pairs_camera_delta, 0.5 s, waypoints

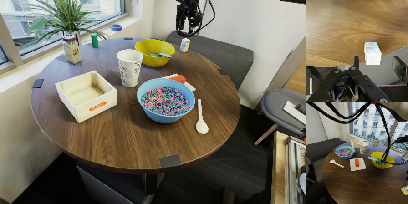R 158 -343 813, -1 69 72, -55 -60 57, 57. Camera 392, 10 -73 -67

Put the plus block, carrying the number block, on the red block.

position x=+8 y=-7 z=+16 rotation rx=+0.2 ry=+1.1 rz=-0.8
